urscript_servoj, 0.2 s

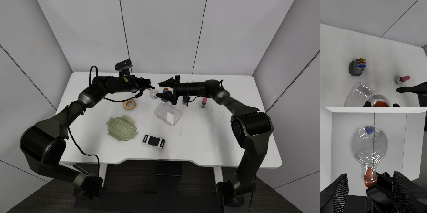R joints 19 107 -74 89 61 60, 363 11 258, 13 96 -25, -99 12 -6, 49. L joints -24 83 -72 -20 34 -13, 370 77 283, 57 -51 -65, -18 -84 51, 20. Camera -162 -14 910, 56 3 -83, 5 -100 0
servoj([0.3304, 1.8716, -1.2846, 1.5515, 1.0591, 1.0523]) # right
rq_move(130) # right
servoj([-0.4206, 1.4567, -1.2484, -0.3516, 0.5914, -0.2242]) # left
rq_move(204) # left

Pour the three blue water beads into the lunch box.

servoj([0.3488, 1.8867, -1.2983, 1.5595, 1.0436, 1.0527]) # right
rq_move(132) # right
rq_move(237) # left
